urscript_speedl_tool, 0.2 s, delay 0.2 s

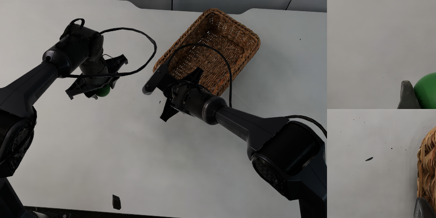R 43 853 374, -3 90 44, 60 -34 73, 12. L -161 787 355, -2 100 -2, 79 2 61, 43. Camera 930, 0 93 36, 100 0 0

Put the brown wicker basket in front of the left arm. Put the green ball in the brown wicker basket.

speedl(in_tool([0.075, -0.124, -0.024, 0.15, 0.17, -0.45]), a=5) # right
rq_move(255) # right
speedl(in_tool([0.034, -0.028, 0.001, 0.00, 0.00, 0.00]), a=5) # left
rq_move(255) # left
